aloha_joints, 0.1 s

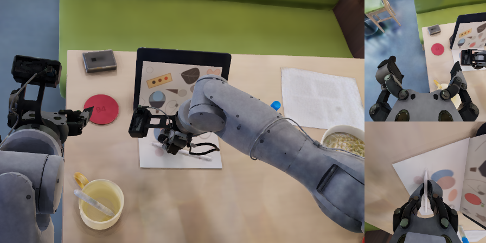R joints -31 -79 20 -59 -45 -25 69, 459 -20 15, 5 18 -98, 95 -31 0, 7. L joints 88 -85 -92 -126 79 -6 -63, 462 238 222, 81 -12 -58, -14 -99 0, 121. Camera 101 190 840, 44 -27 -85, -15 -96 23
[1.544, -1.475, -1.608, -2.192, 1.377, -0.099, -1.101, 1.00, -0.536, -1.386, 0.354, -1.028, -0.786, -0.439, 1.198, 0.06]

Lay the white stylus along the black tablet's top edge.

[1.544, -1.475, -1.608, -2.192, 1.377, -0.099, -1.101, 1.00, -0.528, -1.370, 0.370, -1.076, -0.766, -0.413, 1.238, 0.00]
